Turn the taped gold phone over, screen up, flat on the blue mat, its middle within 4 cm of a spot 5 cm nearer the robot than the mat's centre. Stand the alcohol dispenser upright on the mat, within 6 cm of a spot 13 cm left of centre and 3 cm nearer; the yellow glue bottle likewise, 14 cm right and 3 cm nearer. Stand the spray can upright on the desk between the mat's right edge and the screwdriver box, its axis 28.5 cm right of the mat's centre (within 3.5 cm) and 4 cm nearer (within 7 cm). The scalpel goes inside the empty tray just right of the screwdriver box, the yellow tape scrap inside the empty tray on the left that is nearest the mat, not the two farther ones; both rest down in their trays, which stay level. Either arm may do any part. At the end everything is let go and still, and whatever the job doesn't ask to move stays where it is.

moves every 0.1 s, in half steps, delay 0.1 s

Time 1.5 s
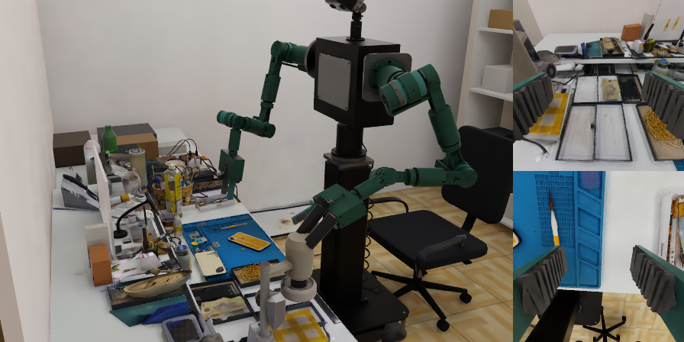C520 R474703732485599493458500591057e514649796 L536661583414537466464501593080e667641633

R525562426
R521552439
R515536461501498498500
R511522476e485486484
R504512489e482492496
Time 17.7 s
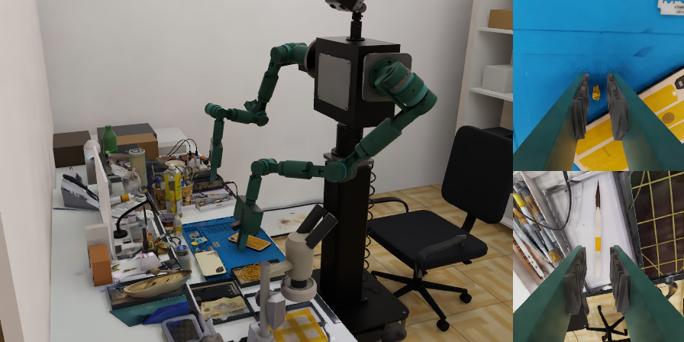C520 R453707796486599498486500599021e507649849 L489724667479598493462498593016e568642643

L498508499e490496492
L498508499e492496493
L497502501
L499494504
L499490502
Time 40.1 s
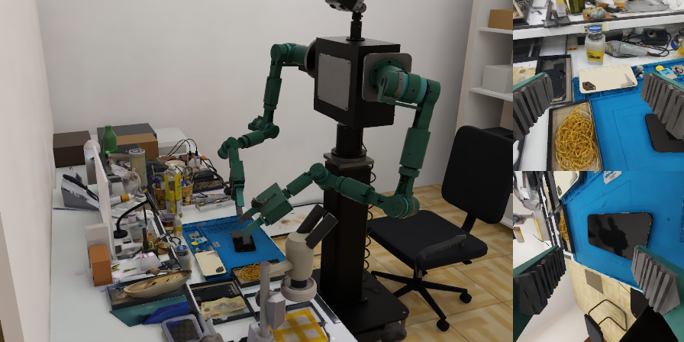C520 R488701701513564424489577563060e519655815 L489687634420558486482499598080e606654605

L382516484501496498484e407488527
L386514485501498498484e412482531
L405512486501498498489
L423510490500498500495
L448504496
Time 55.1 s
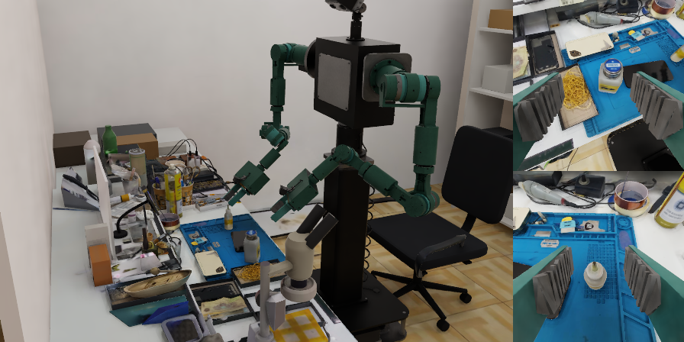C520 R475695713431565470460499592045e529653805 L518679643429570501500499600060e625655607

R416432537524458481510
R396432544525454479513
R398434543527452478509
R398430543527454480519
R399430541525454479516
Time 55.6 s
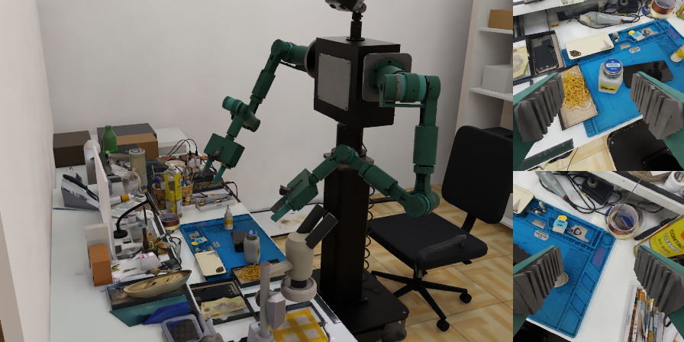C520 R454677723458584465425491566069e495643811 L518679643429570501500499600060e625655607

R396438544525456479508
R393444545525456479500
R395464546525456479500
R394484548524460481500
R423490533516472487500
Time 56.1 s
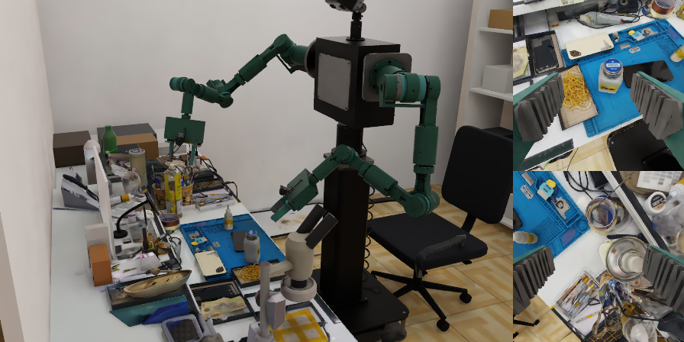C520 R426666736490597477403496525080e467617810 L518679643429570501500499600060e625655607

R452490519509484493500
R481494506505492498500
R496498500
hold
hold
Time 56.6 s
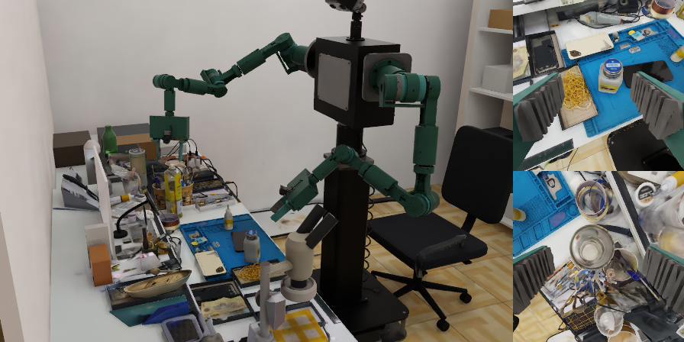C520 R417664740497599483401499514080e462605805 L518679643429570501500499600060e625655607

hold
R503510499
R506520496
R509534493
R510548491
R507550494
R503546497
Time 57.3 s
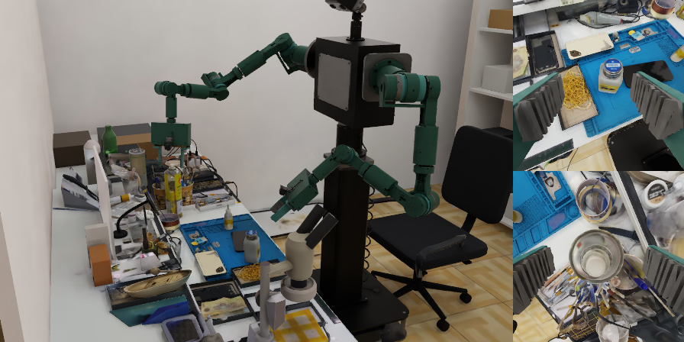C520 R418672738497598483401499514080e464608804 L518679643429570501500499600060e625655607

R502544501
R502544501
R500534500
R501522498
R500510500500500500475
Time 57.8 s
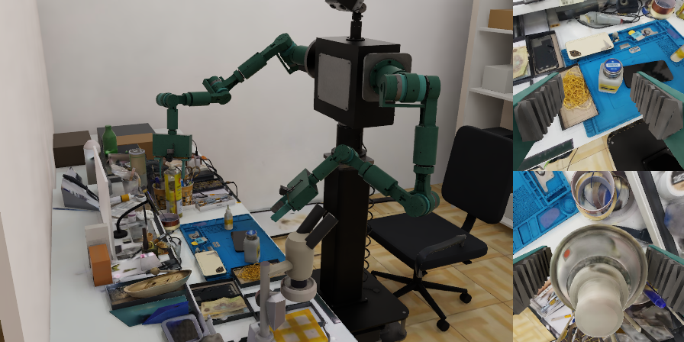C520 R419683738497598483401499513080e466612803 L518679643429570501500499600060e625655607

R500502500500500500475
R500500500500500500484
R500500500500500500490
R500500500500500500490
R500500500500500500490
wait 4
R500484500
R500470500
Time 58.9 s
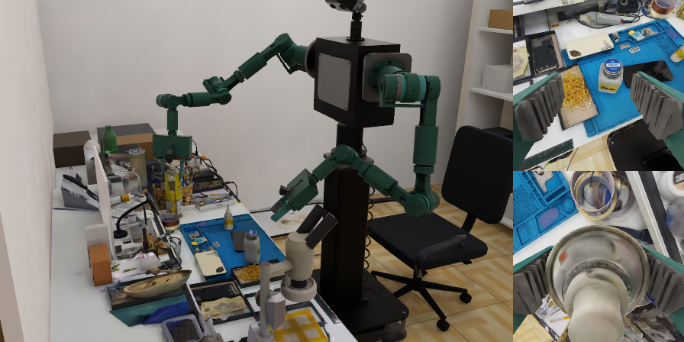C520 R419683738497599483401499513066e467613804 L518679643429570501500499600060e625655607

R531476497
R557482491
R576494496
R585498502
R591500515
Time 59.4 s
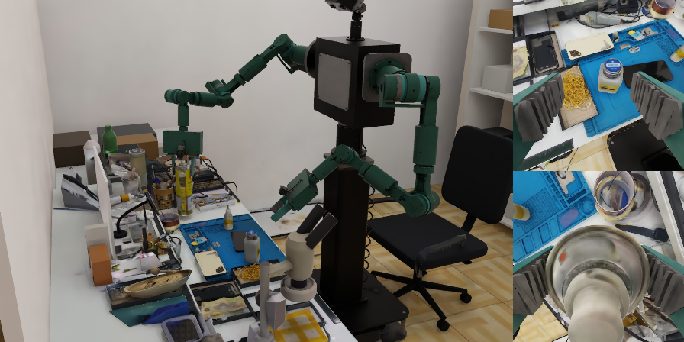C520 R432679737497599484401499514066e469618808 L518679643429570501500499600060e625655607

R593502526
R593504531
R593504531
R576506526
R561510521
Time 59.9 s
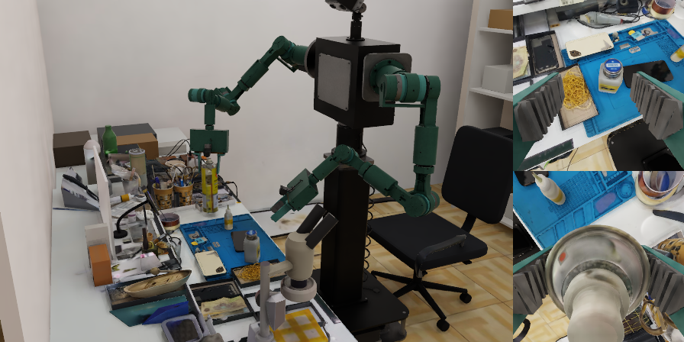C520 R457679743497599483401500513066e475629818 L518679643429570501500499600060e625655607

R531514509
R507518503
R498516499e513512500
R500514500e513512499
R501508498
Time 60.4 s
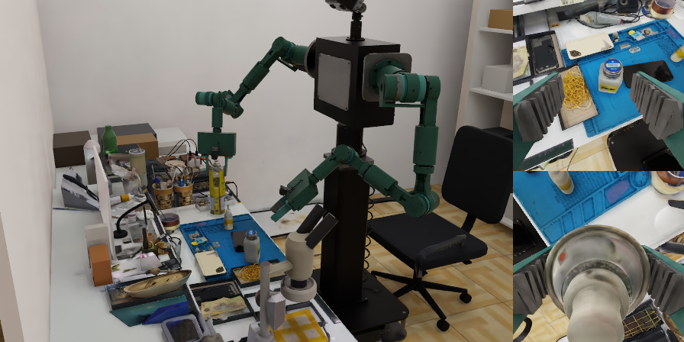C520 R462683746497599484401499514066e479632821 L518679643429570501500499600060e625655607

hold
hold
hold
hold
R500500500500500500515
R500500500500500500515
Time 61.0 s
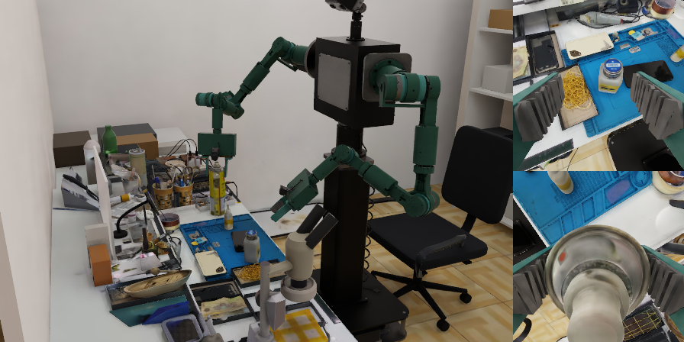C520 R463684746497599484401499514069e479633821 L518679643429570501500499600060e625655607

R500500500500500500508
hold
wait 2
R500488500
R500478500
R500456500
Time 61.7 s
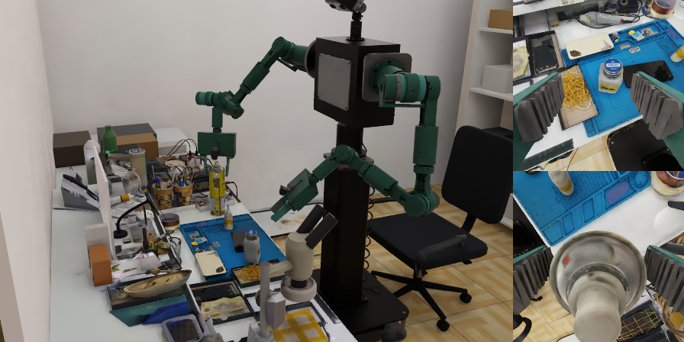C520 R462682746497599484401499513080e478632820 L518679643429570501500499600060e625655607

R500438500
R498426499
R500418500
R500438500
R498462499
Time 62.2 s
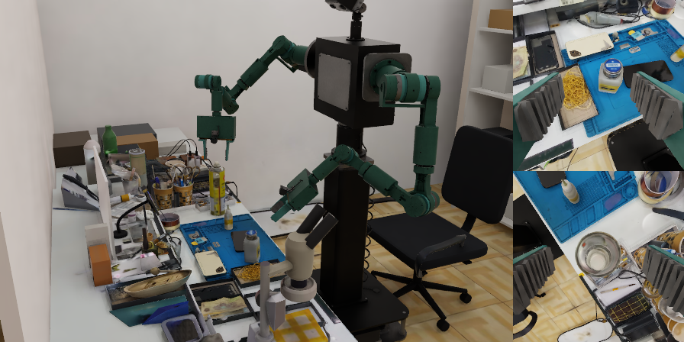C520 R462664745497599483401499514080e473626816 L518679643429570501500499600060e625655607

R500484500
hold
hold
hold
hold
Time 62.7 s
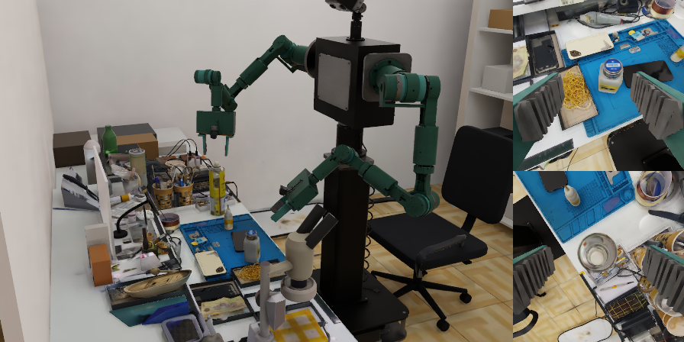C520 R462661746497599483401499514080e472624815 L518679643429570501500499600060e625655607

hold
hold
hold
hold
hold
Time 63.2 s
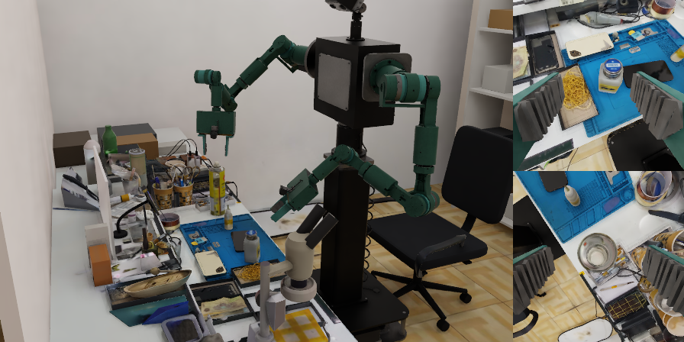C520 R462661746497599483401499514080e472624815 L518679643429570501500499600060e625655607

hold
hold
hold
hold
hold
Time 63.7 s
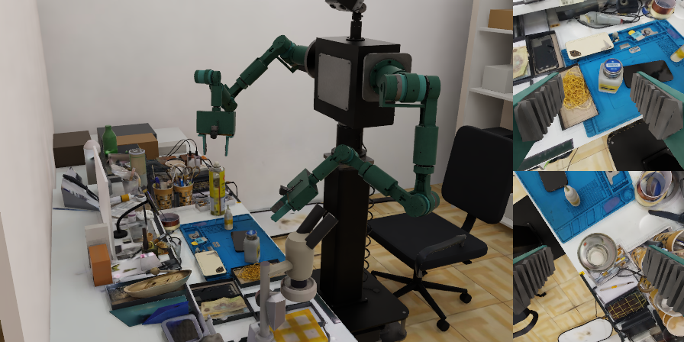C520 R462661746497599483401499514080e472624815 L518679643429570501500499600060e625655607

done
